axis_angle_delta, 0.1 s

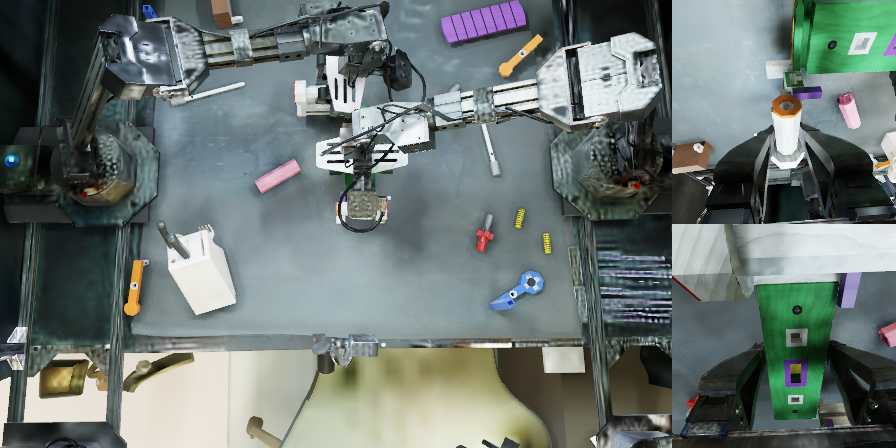R -3 -10 51, 0 0 -100, 1 100 0, 54. L 122 59 102, -1 34 -94, -100 -1 1, 21. Camera -291 28 1039, 18 1 -98, -1 -100 -1

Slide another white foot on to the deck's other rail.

right position: 0.0 0.0 0.0; gripper: 1.3
left position: -0.1 -0.3 -0.7; rotation: -0.15 0.92 -0.37 0.5; gripper: 0.0
